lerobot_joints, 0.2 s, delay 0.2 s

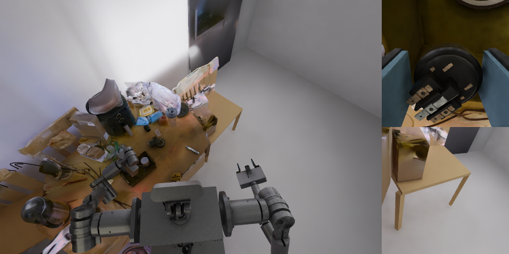R joints 58 -84 71 119 -47 -27 -153, 310 -406 161, 93 1 -38, 14 -94 30, 82. L joints -118 -80 147 -106 -27 128 -15, 348 358 100, -7 28 -96, -73 -67 -14, 40. Camera -88 -36 1335, 51 -3 -86, -8 -100 -1
{"right_j1.pos": 58.3, "right_j2.pos": -84.1, "right_j3.pos": 71.1, "right_j4.pos": 119.0, "right_j5.pos": -46.7, "right_j6.pos": -26.7, "right_j7.pos": -153.4, "right_grip.pos": 100, "left_j1.pos": -117.9, "left_j2.pos": -79.5, "left_j3.pos": 146.7, "left_j4.pos": -106.4, "left_j5.pos": -26.7, "left_j6.pos": 127.6, "left_j7.pos": -15.5, "left_grip.pos": 49}

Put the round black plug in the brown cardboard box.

{"right_j1.pos": 58.3, "right_j2.pos": -84.1, "right_j3.pos": 71.5, "right_j4.pos": 118.6, "right_j5.pos": -46.6, "right_j6.pos": -26.3, "right_j7.pos": -153.2, "right_grip.pos": 100, "left_j1.pos": -113.1, "left_j2.pos": -79.3, "left_j3.pos": 147.8, "left_j4.pos": -99.7, "left_j5.pos": -20.5, "left_j6.pos": 118.9, "left_j7.pos": -11.7, "left_grip.pos": 1}
